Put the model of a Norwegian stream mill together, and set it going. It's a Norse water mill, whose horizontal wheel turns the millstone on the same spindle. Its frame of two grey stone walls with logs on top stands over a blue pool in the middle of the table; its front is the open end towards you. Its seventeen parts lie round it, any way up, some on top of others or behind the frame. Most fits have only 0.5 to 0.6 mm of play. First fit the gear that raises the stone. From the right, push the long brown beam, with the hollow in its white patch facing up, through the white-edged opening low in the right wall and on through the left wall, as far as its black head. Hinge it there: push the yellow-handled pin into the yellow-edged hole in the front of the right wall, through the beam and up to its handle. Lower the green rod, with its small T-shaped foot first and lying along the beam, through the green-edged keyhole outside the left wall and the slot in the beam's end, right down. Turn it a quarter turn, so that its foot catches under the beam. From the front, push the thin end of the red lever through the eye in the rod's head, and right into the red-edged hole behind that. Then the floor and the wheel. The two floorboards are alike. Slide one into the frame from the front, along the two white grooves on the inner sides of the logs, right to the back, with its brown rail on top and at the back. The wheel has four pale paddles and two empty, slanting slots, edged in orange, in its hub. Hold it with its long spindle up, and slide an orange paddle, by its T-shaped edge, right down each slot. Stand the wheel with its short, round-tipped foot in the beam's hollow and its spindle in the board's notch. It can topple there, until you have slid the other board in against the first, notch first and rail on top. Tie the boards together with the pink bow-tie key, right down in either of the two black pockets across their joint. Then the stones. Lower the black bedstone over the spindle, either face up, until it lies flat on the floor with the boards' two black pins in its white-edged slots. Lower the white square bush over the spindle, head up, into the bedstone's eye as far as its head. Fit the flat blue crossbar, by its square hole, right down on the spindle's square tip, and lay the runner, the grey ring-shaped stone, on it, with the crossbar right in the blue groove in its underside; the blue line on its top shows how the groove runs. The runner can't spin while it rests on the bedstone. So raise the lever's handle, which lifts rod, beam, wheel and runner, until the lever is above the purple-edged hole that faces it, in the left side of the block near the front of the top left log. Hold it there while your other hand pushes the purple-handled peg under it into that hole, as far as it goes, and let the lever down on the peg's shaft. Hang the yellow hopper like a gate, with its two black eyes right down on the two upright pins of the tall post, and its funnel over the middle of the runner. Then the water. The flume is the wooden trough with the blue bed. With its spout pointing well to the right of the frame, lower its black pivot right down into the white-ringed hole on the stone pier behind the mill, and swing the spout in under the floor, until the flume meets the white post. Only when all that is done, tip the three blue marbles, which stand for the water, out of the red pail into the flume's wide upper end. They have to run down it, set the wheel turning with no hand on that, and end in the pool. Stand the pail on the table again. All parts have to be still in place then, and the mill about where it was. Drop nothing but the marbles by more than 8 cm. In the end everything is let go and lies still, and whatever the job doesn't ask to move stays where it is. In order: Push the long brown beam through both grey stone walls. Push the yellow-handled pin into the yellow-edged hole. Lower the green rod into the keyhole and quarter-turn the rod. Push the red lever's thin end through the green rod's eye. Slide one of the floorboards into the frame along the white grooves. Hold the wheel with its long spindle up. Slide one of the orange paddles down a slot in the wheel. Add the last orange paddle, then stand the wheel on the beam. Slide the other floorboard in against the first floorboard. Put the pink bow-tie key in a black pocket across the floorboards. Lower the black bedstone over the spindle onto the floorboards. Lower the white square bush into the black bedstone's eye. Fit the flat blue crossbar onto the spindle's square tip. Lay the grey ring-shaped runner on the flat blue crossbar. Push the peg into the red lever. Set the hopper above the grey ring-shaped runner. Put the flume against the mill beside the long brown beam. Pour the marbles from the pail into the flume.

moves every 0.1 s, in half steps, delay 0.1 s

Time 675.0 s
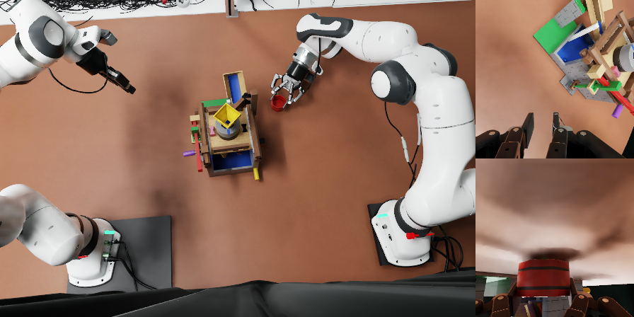C569 R534786413449551431580499440057e611679375 L411726393551584484567449446027e367623293

R504508501
R505504503
R503500502
hold
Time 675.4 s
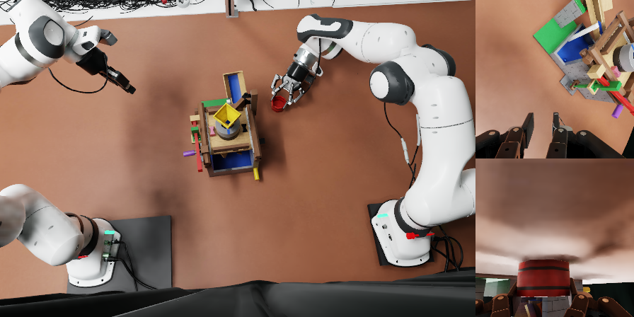C569 R535787413448549430580499440057e611681375 L411726393551584484567449446027e367623293

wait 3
R500500500
hold
R500500500501500498516
R500500500500500500516
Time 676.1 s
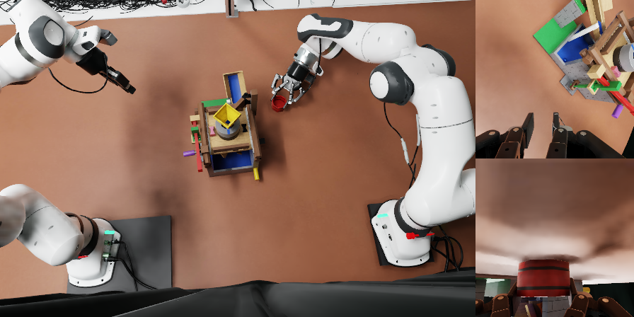C569 R535787414448549430580499440057e611681375 L411726393551584484567449446027e367623293

R500500500500500500516
R500500500500500500509
hold
hold
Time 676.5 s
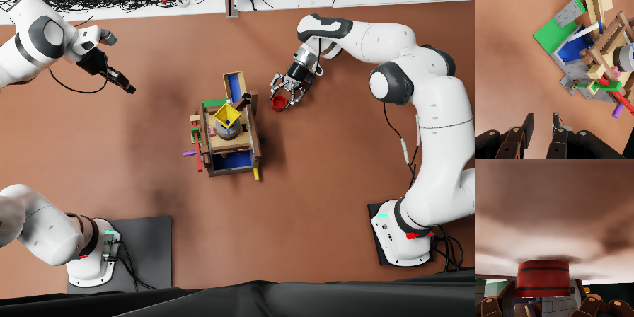C569 R535787414449550430580499440073e611681375 L411726393551584484567449446027e367623293

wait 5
R510490514
R520480527
R530468541503500500500
R536460553
R519438550513496499460
R499420546522492496460
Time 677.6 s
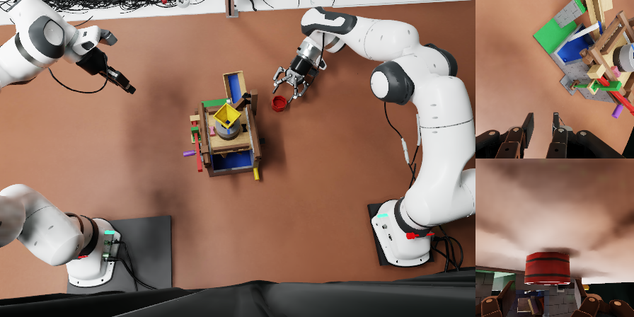C569 R538782419448550431580501440071e611680375 L411726393551584484567449446027e367623293

R466398530535484493460
R442380516543480491460
R424376503550478489460
R416380497554478486463
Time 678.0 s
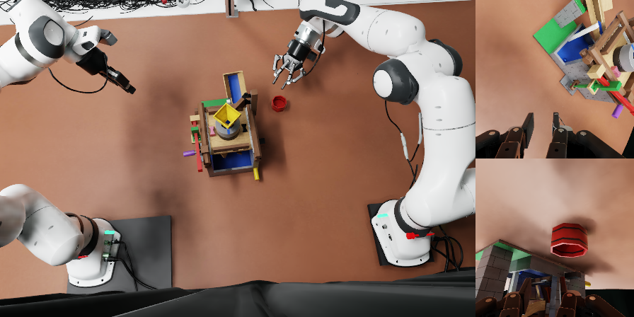C569 R532767425452560436584510446032e610673372 L411726393551584484567449446027e367623293

R416388490552478485474
R419396487550480484484
R421402483550480484495
R420404485550480484500
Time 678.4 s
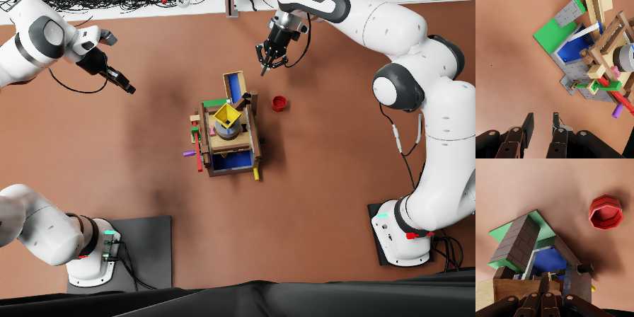C569 R516748423463576448591519462000e602661362 L411726393551584484567449446027e367623293

R415406482549480483500
R412406479549478483500
R423428470546480483500
R436450462543480484500
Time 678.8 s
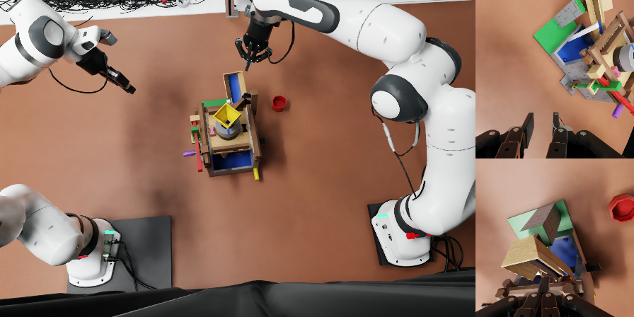C569 R502732417474589462596519480000e596655353 L411726393551584484567449446027e367623293

R454472465536484487500
R495512477532486486500
R532544486531486488500
R561570489531486488500
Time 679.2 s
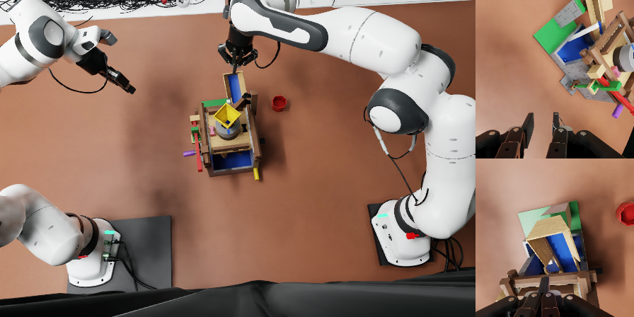C569 R493728410484596475599515494000e591651346 L411726393551584484567449446027e367623293

R560558491523488492500
R565554487521486491500
R563548491523486492500
R562546492523484492500
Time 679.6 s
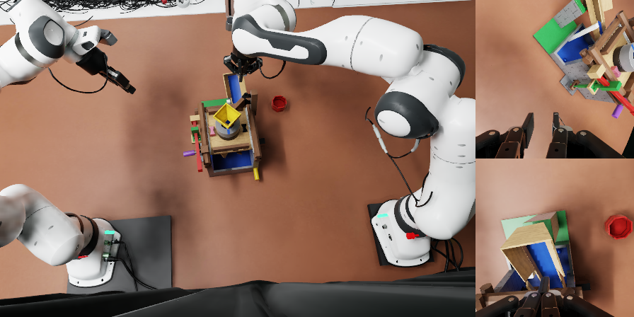C569 R499738410491598484600510500000e593647342 L411726393551584484567449446027e367623293

R553542491520484492500
R543530491516488494500
R529526494516488494500
R521522495517488497500
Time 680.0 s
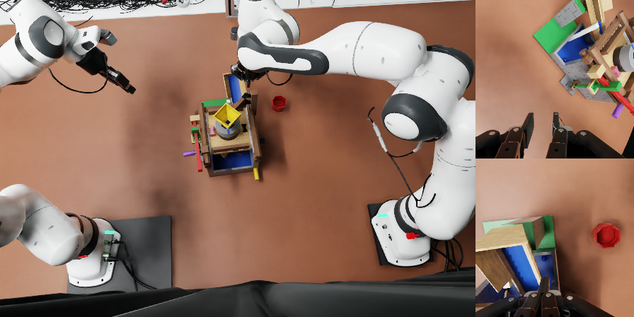C569 R506744409496599490600505506000e594644339 L411726393551584484567449446027e367623293

R514520498517488497500
R512520496514490498500
R511518498514490498500
R510516500512490496500
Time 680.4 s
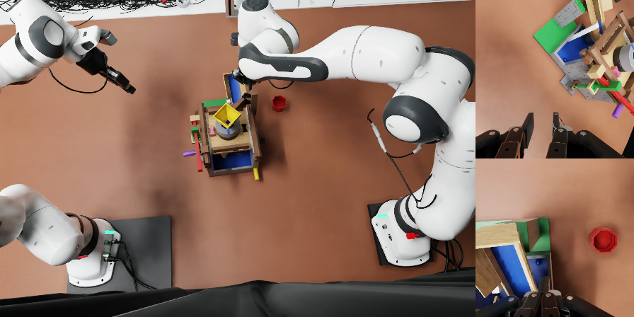C569 R507748408499600494599502510000e594643338 L411726393551584484567449446027e367623293

R509516501512490496500
R506512502511492498500
R503508502510494500500
R503504502509496501500
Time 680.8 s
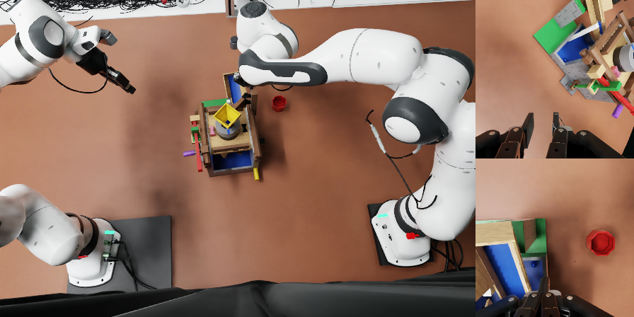C569 R508750408501600496599500513000e594643337 L411726393551584484567449446027e367623293

R500502503508496503500
R500500503508496503500
R502500501508496503500
R503498500506496502500
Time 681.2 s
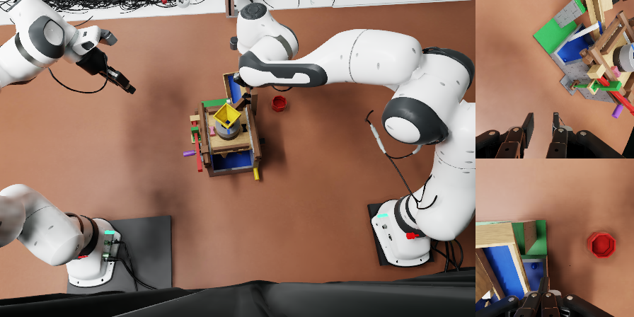C569 R508751409500600498599500513000e594643337 L411726393551584484567449446027e367623293

R503496495
R503496495
R502496497
hold
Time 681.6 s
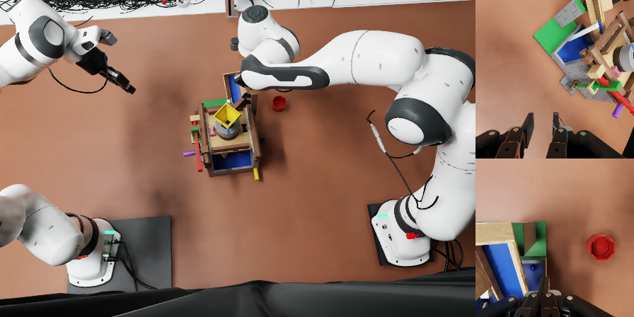C569 R508751408500600500599500514000e595642336 L411726393551584484567449446027e367623293

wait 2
R496502502
R498502503
R498502503
R493502503
R490502503
R486502502
R483502503
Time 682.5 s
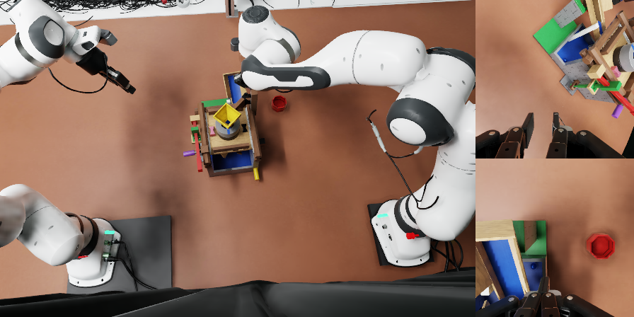C569 R508750408500600500599500515000e595642336 L411726393551584484567449446027e367623293

R482502505
R481502506
R483502507
R483504507
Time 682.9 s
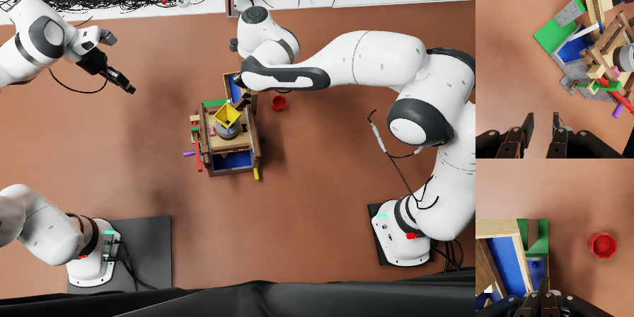C569 R507750407499600500599501515000e595642336 L411726393551584484567449446027e367623293

R484506508
R484506508
R483506507
R483506507
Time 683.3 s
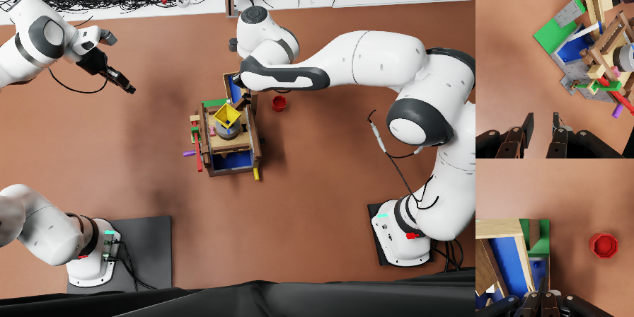C569 R507750407499600500599501516000e595642336 L411726393551584484567449446027e367623293

R483504507
R483504507
R484504506
R485506507
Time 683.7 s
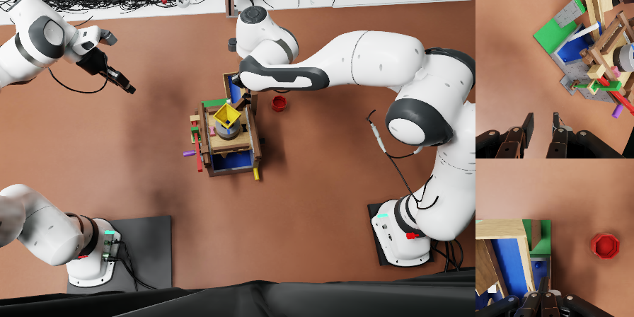C569 R506750407499600500599501516000e595642336 L411726393551584484567449446027e367623293

R487506505
R488506506
R488506506
R488506504
R488506504
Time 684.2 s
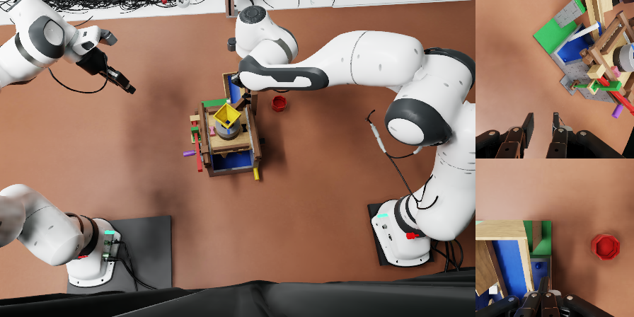C569 R506750408499600500599501516000e594643336 L411726393551584484567449446027e367623293

R489506502
R489506502
R488502499
R490498498
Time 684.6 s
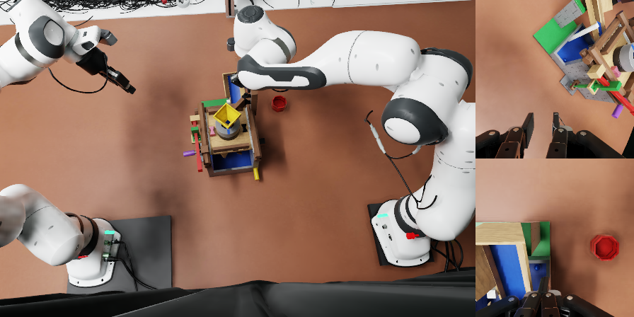C569 R506751408500600500599500515000e593644337 L411726393551584484567449446027e367623293

R489496495
R489496495
R489496495
R489496495
R502496497
R516496499
R526492501
R538490505
R548472515
R560454523
R568438528
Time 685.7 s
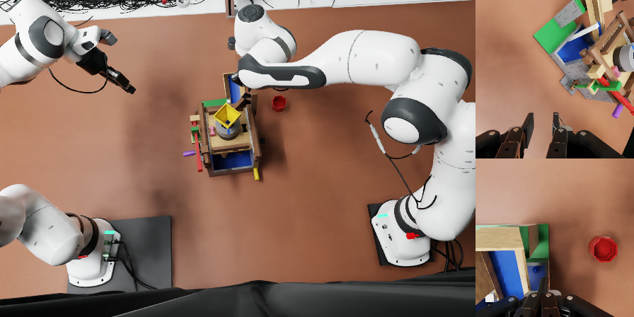C569 R507750410500600500599500514000e594644337 L411726393551584484567449446027e367623293

R574428530
R574434520497496498540
R569442510495496497540
R567446508494496498540
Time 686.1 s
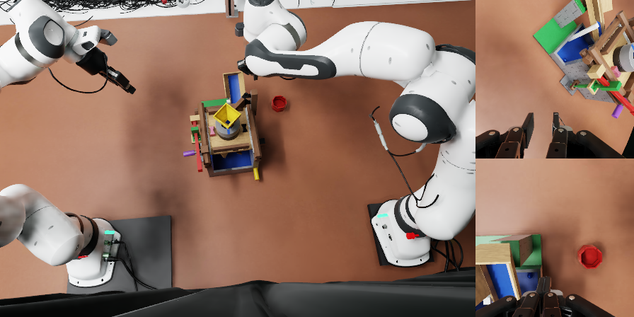C569 R512742417499600502599500513009e597641337 L411726393551584484567449446027e367623293

R569446510494496498540
R579436517494496498540
R584428520494496498540
R587422522494496498540
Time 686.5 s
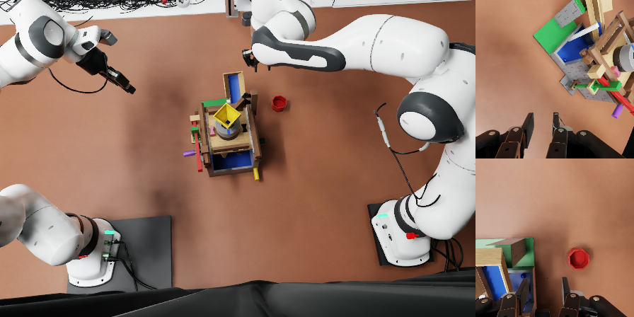C569 R518734421500600503599500513048e601638336 L411726393551584484567449446027e367623293

R587420522493496500535
R569442510493496500525
R550466499493496500516
R535486488493496500506
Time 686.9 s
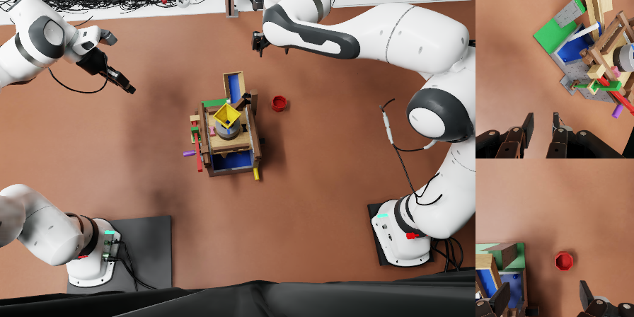C569 R526724426500600503599500513086e605636335 L411726393551584484567449446027e367623293

R527496482493496500500
R527498482493496500500
R527498482493496500500
R526496487496496499500
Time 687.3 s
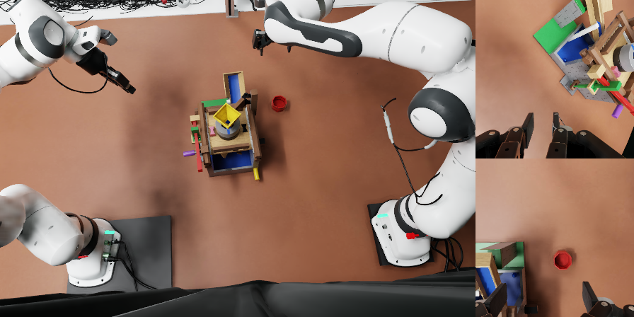C569 R527723426500600502599500514089e605636335 L411726393551584484567449446027e367623293

R524496490
R517496490
R509498491
R503500495
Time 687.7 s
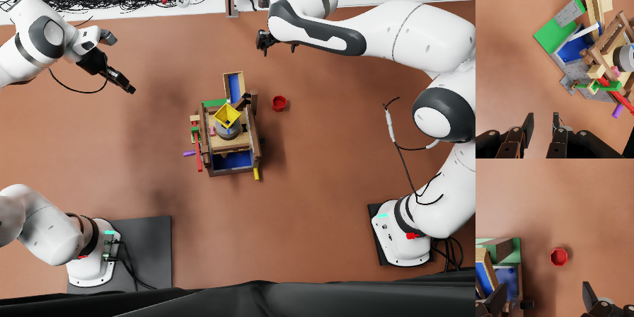C569 R530723425500600500599500515089e606635334 L411726393551584484567449446027e367623293

hold
R496502502
R495502504
R495502504
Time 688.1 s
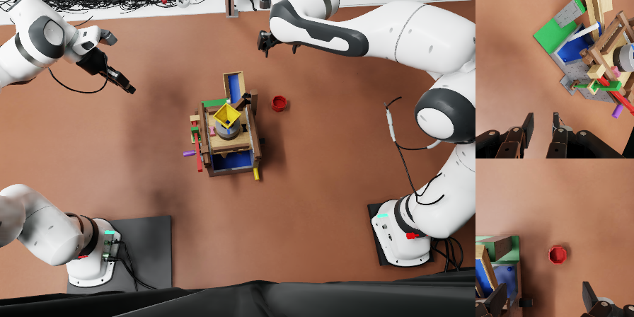C569 R531723424500600500599500515089e607634334 L411726393551584484567449446027e367623293

R495502504
R495502504
R495502504
R495502504
R495502504
R495502504
R495502504
R495502504
R497502505
R498502503
R498502503
hold
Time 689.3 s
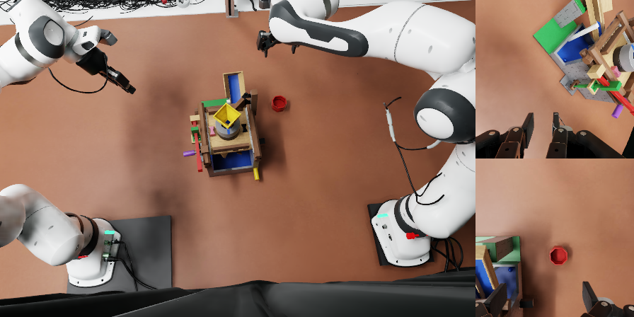C569 R530723424500600500599500515089e607634334 L411726393551584484567449446027e367623293

hold
hold
hold
hold
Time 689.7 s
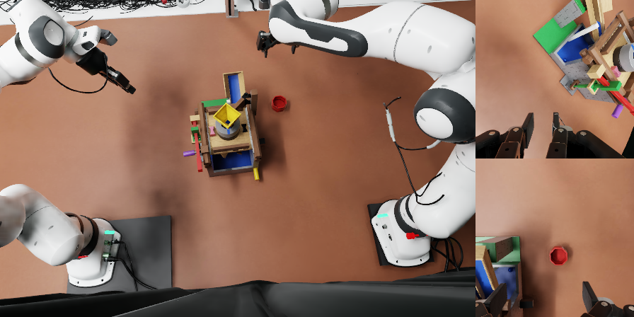C569 R530723424500600500599500515089e607634334 L411726393551584484567449446027e367623293

done
